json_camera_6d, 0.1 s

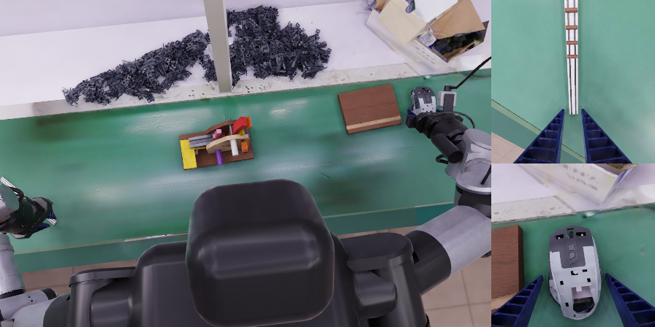R 544 -161 1197, -1 -55 83, 100 0 1, 88. L -565 166 1130, 0 20 98, 60 -78 16, 25. Camera 1159, 0 -20 -98
{"right": {"position": [0.544, -0.161, 1.197], "rotation": [0.003, -0.834, -0.552, 1.000, -0.004, 0.011], "gripper": 0.088}, "left": {"position": [-0.565, 0.166, 1.130], "rotation": [-0.798, -0.591, 0.119, 0.602, -0.783, 0.156], "gripper": 0.025}}

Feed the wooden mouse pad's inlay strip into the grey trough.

{"right": {"position": [0.546, -0.161, 1.201], "rotation": [0.002, -0.834, -0.552, 1.000, -0.003, 0.008], "gripper": 0.088}, "left": {"position": [-0.565, 0.166, 1.134], "rotation": [-0.798, -0.591, 0.119, 0.603, -0.783, 0.155], "gripper": 0.026}}
